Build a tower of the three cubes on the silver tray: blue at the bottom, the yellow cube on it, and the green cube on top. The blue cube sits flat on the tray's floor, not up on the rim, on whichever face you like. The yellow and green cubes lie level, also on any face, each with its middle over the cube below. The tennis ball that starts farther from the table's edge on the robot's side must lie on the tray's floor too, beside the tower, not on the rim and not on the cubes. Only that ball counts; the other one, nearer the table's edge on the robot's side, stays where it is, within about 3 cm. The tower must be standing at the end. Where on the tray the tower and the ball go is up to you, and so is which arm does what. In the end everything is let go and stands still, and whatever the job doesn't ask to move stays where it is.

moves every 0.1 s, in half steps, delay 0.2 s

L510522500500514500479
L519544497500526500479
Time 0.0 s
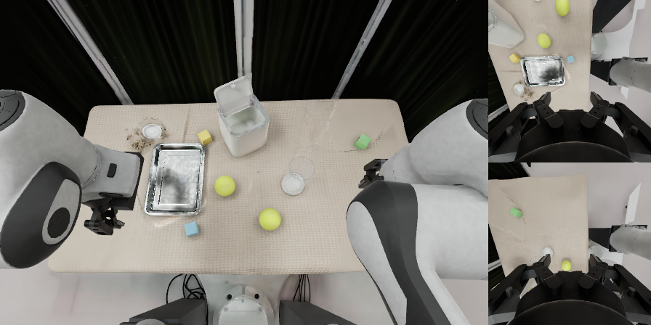C567 R563635276502600499497499400085e557550158 L436634280498600499494499400085e433550162

L529570495500540500479
L536590492498548500494
L536600492498554500500
L535604494496556499500
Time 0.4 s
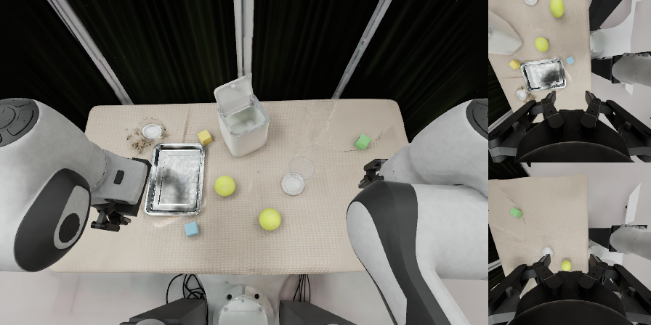C567 R563635276502600499497499400085e557550158 L440639280498600501480500402063e431550163

L533604495496556499500
L531602495496554499500
L529602497496554499500
L529602497496556501500
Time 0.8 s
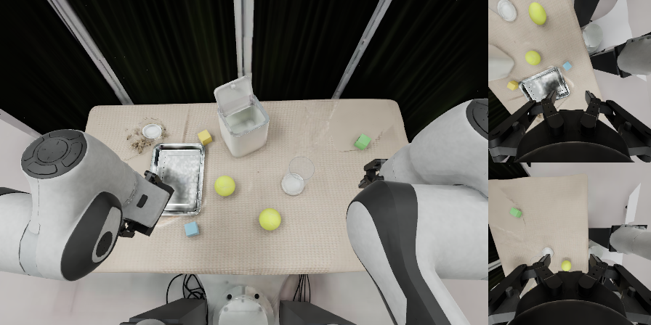C567 R563635276502600499497499400085e557550158 L446653279499600501454501411063e429548167

L527602496496556501500
L527604496496556501500
L527604496496556501500
L525604496495556503500
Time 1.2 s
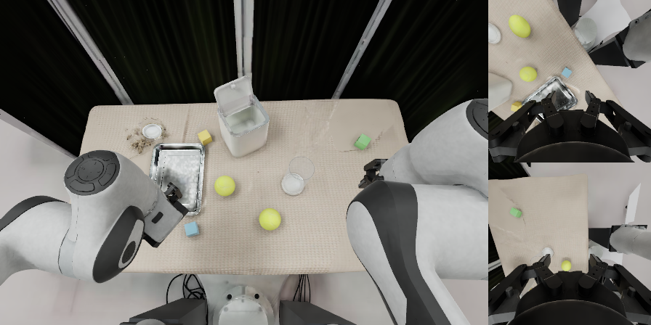C567 R563635276502600499497499400085e557550158 L451665278500600502432501426063e428545176

L515580496495540503500
L513576496495538503500
L511568498498536502500
L511566498498536502500
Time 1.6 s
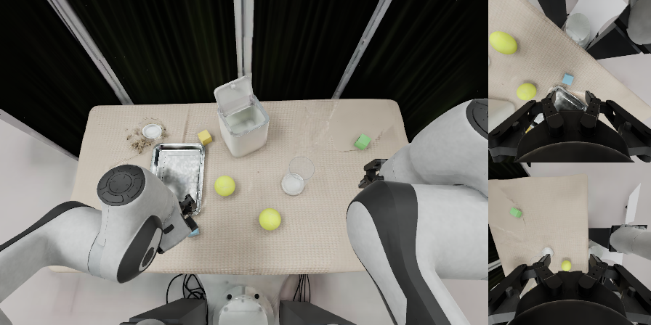C567 R563635276502600499497499400085e557550158 L456677277501600501417501445063e429542188

L505554497498526502500
L503550496497520504500
L500546498497516504500
L500544498498516502500
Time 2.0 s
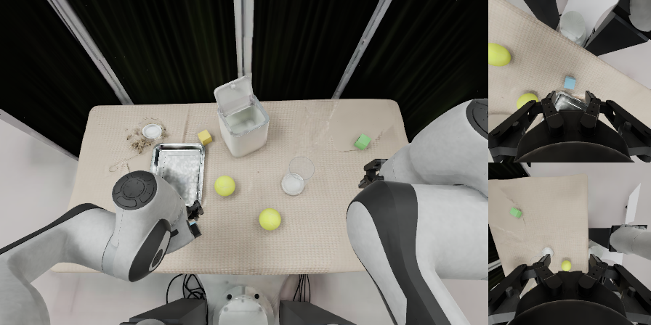C567 R563635276502600499497499400085e557550158 L457683277501600501411501454063e431542195

L500542498498514502500
L498540498498512502500
L498540498498512502500
L498538498498512502500
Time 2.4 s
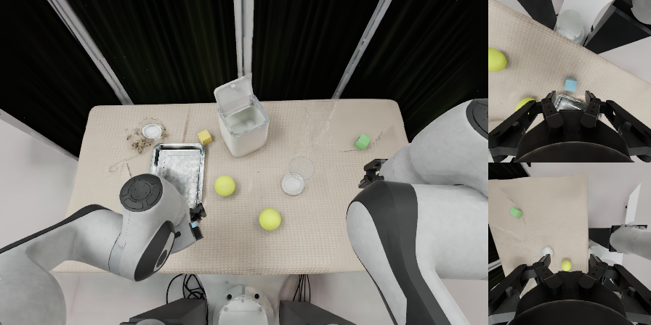C567 R563635276502600499497499400085e557550158 L458686277501600501409501459063e432542200

L500536498498510502500
L498530498498508502500
L498524498498506502500
L496520499
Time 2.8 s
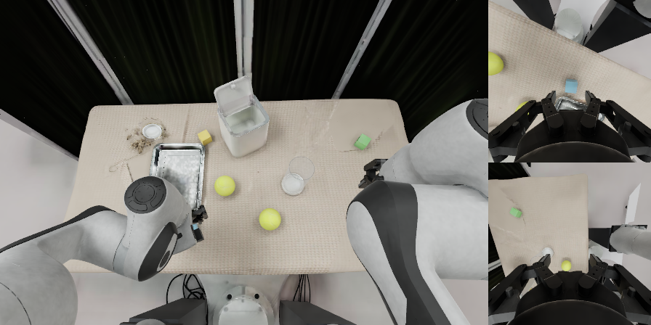C567 R563635276502600499497499400085e557550158 L459689277500600501408501462063e434542203

L496516499
L496516499
L496516499
L496516499
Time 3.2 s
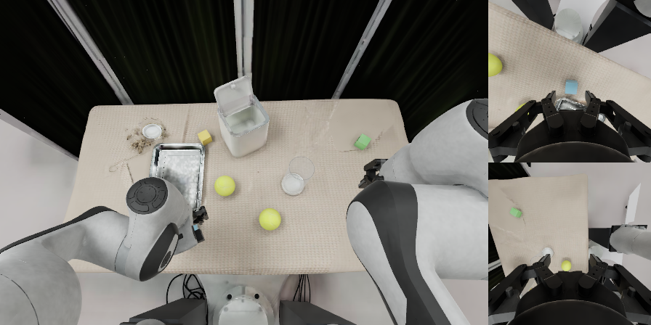C567 R563635276502600499497499400085e557550158 L459690276500600500407501462063e434542205

L496512499
L498508502
hold
L501498504
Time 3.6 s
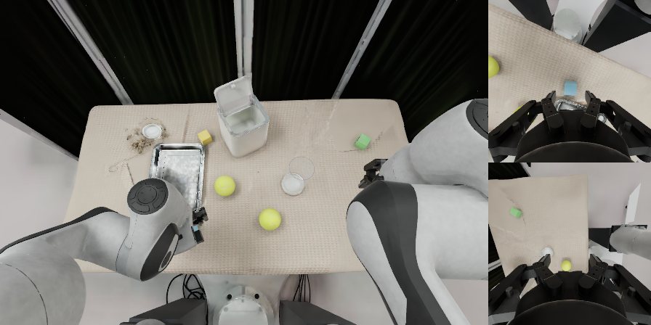C567 R563635276502600499497499400085e557550158 L458692276500600499407500463063e435542207

L501494504
L501496504
hold
hold
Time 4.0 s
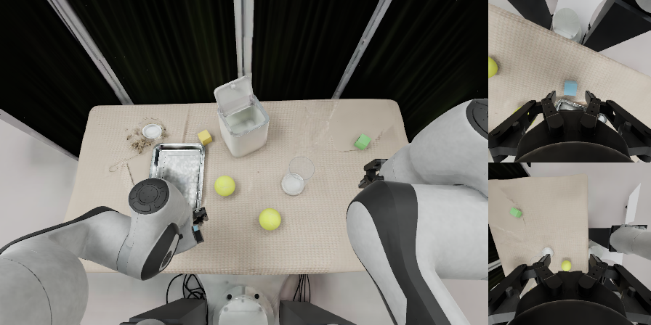C567 R563635276502600499497499400085e557550158 L458692277500600500407500464063e435542208

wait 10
L498520498500504500500
L496542499500508500500
L494564499500512500500
L494580499500516500500
L496576499500512500500
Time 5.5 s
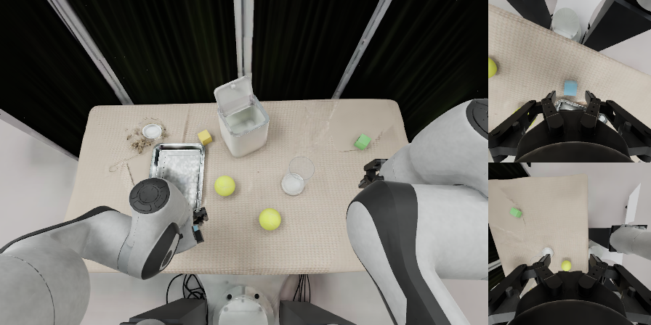C567 R563635276502600499497499400085e557550158 L458694277500600500406500466063e437543211

L498566500500506498500
L501544504
L505526509
L508512511
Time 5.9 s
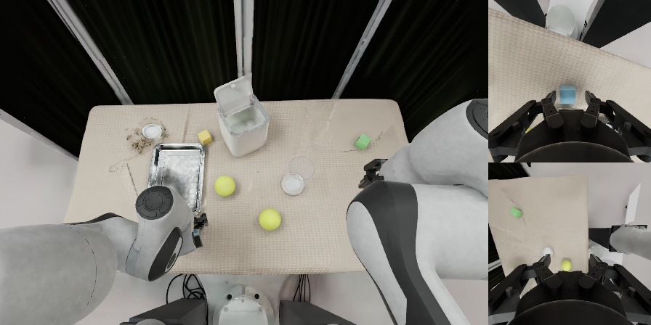C567 R563635276502600499497499400085e557550158 L456704275499600499404499471063e441545221

L511506510
L511504508
L509504508
L507504505502498498460
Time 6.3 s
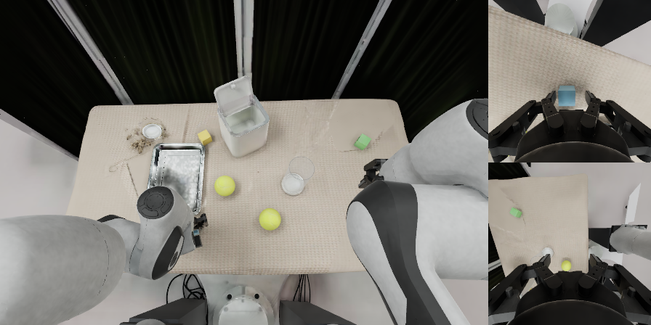C567 R563635276502600499497499400085e557550158 L457705276499600499404499471063e442546224

L502506502500498500460
L500504502500498500460
L500502502500498500460
L500500502500498500468
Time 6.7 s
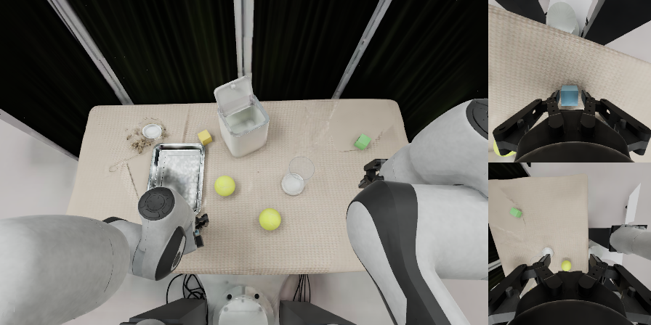C567 R563635276502600499497499400085e557550158 L457705276500600500404500471032e443546224

L500498502500500500469
L500496500500500500469
L500496500
L498470502500496500490
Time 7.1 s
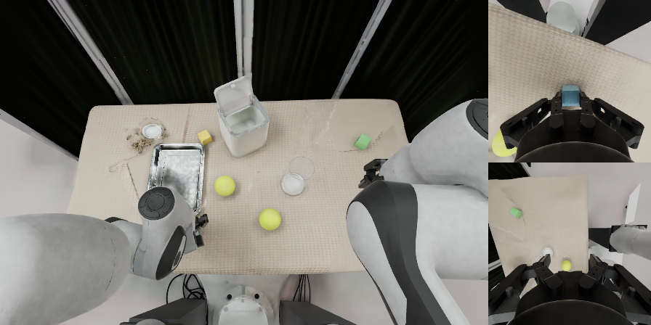C567 R563635276502600499497499400085e557550158 L458705277500600500404500471031e442546223

L497442504500490500490
L494416515500474500490
L490392527500460500490
L483386544502452500490
L473390556502446502490
L463410567502446502490
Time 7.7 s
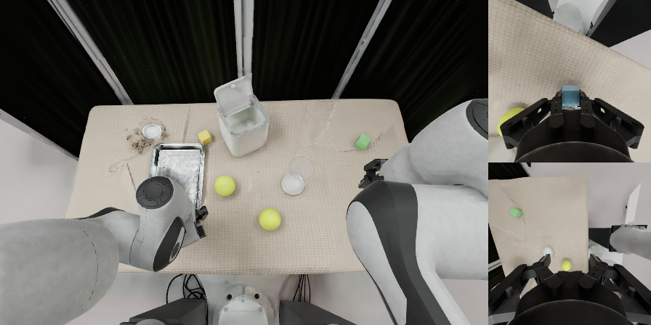C567 R563635276502600499497499400085e557550158 L459697282501600499410500456031e439544218

L456430574501444504490
L461456553499460506490
L461470554497460506490
L460480562497456506490
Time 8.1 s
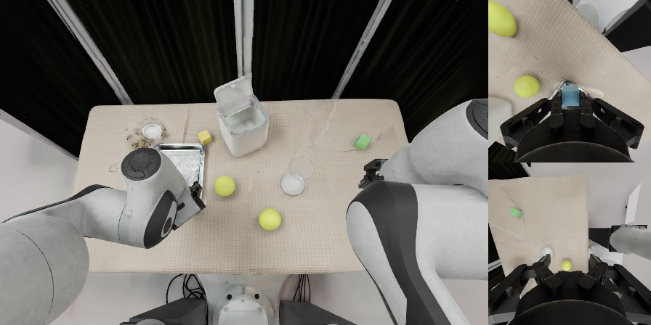C567 R563635276502600499497499400085e557550158 L456686293503600501424503435031e436543213

L463488551497464508490
L462496563495460507490
L460502571495454505490
L464502557495462505490
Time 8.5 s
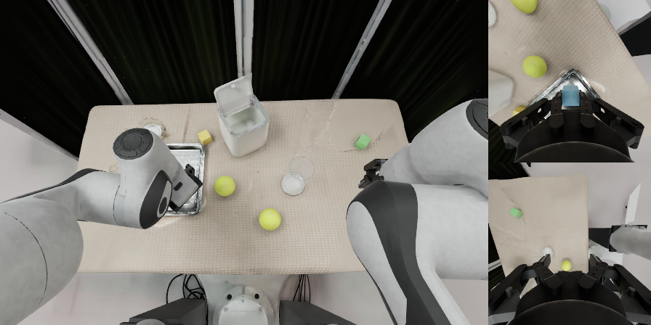C567 R563635276502600499497499400085e557550158 L453684302503600502437503422031e436544216

L463504565495458505490
L464508571493454503490
L471504556493462503490
L469508564495458503490
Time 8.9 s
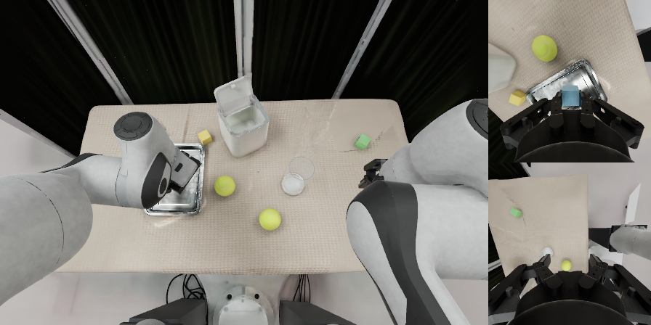C567 R563635276502600499497499400085e557550158 L450685312501600502453502412031e438546224

L466514572496452501490
L471508556496460501490
L468514558496460501490
L469516552496460501490
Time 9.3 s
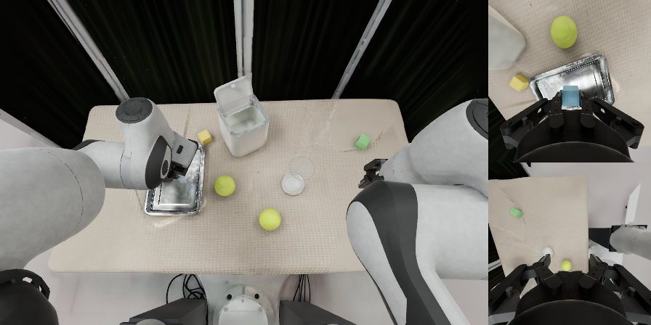C567 R563635276502600499497499400085e557550158 L448688322501600502470502405031e440549233

L472514550496460501490
L476508539496470501490
L479508529496476501490
L480506521496482501490
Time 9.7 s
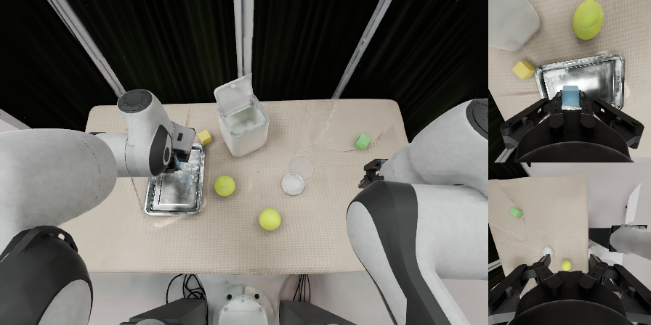C567 R563635276502600499497499400085e557550158 L445692329501600501485501401031e441553240

L481506517496484501490
L481502515498484502490
L482500513498484502490
L482500513498486502490
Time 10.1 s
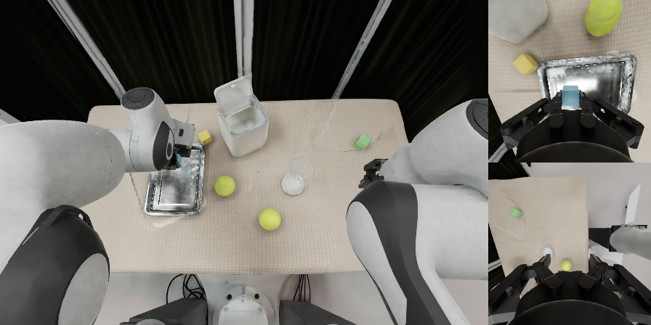C567 R563635276502600499497499400085e557550158 L445696332501600500490500400031e442556244

L481498515500486502490
L481498515500486502490
L482494513500488502490
L484490512500490502490
